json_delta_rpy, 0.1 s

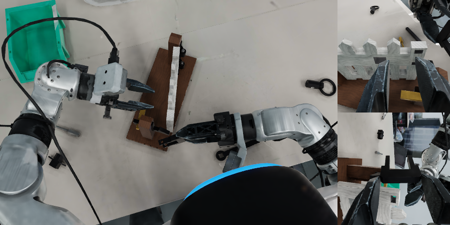R 189 -13 133, 20 96 -21, 4 21 98, 45. L 278 30 143, -34 -87 -37, -93 38 -4, 25. Camera 91 48 675, 27 -8 -96, -30 -95 0

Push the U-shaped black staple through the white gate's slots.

{"right": {"position": {"x": 4.6, "y": -12.3, "z": -6.2}, "rotation": {"roll": 2.1, "pitch": -0.3, "yaw": -4.2}, "grip": 0.00}, "left": {"position": {"x": -1.4, "y": -6.1, "z": -2.9}, "rotation": {"roll": -0.3, "pitch": 0.6, "yaw": -0.2}}}
